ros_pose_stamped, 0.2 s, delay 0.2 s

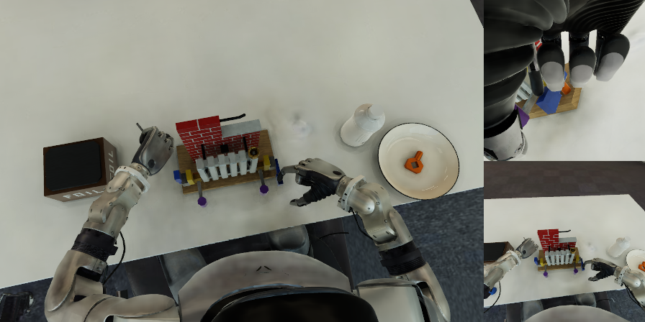R 202 -83 59, -27 66 -70, -93 -37 0, 47, tips -10 -62 139, -10 -123 138, 3 -76 82, 19 -75 79, 34 -83 75. L 337 211 39, 60 43 -67, 57 -82 -1, 54, tips -14 65 135, -15 132 132, 1 81 78, 15 83 79, 31 83 74. Camera 83 26 718, 28 -2 -96, -8 -100 0
right_pose: {position: {x: 0.2019, y: -0.0827, z: 0.0588}, orientation: {x: -0.764, y: 0.517, z: 0.321, w: 0.216}}
right_gripper: {position: 0.0466}
right_thumb: {thumb_x: -0.0099, thumb_y: -0.0619, thumb_z: 0.1391}
right_index: {index_x: -0.0097, index_y: -0.1226, index_z: 0.1379}
right_middle: {middle_x: 0.0032, middle_y: -0.0755, middle_z: 0.0821}
right_ring: {ring_x: 0.0192, ring_y: -0.0753, ring_z: 0.0790}
right_little: {little_x: 0.0341, little_y: -0.0828, little_z: 0.0747}
left_pose: {position: {x: 0.3369, y: 0.2112, z: 0.0389}, orientation: {x: -0.872, y: -0.274, z: -0.386, w: 0.125}}
left_gripper: {position: 0.0544}
left_thumb: {thumb_x: -0.0141, thumb_y: 0.0645, thumb_z: 0.1352}
left_index: {index_x: -0.0146, index_y: 0.1320, index_z: 0.1318}
left_middle: {middle_x: 0.0013, middle_y: 0.0815, middle_z: 0.0778}
left_ring: {ring_x: 0.0150, ring_y: 0.0829, ring_z: 0.0791}
left_little: {little_x: 0.0310, little_y: 0.0826, little_z: 0.0739}

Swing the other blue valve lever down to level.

right_pose: {position: {x: 0.2389, y: -0.0816, z: 0.0873}, orientation: {x: -0.715, y: 0.584, z: 0.298, w: 0.244}}
right_gripper: {position: 0.0399}
right_thumb: {thumb_x: -0.0090, thumb_y: -0.0639, thumb_z: 0.1387}
right_index: {index_x: -0.0090, index_y: -0.1199, index_z: 0.1378}
left_pose: {position: {x: 0.3115, y: 0.1939, z: 0.0640}, orientation: {x: -0.889, y: -0.382, z: -0.246, w: 0.061}}
left_gripper: {position: 0.0534}
left_thumb: {thumb_x: -0.0140, thumb_y: 0.0648, thumb_z: 0.1352}
left_index: {index_x: -0.0146, index_y: 0.1317, index_z: 0.1319}
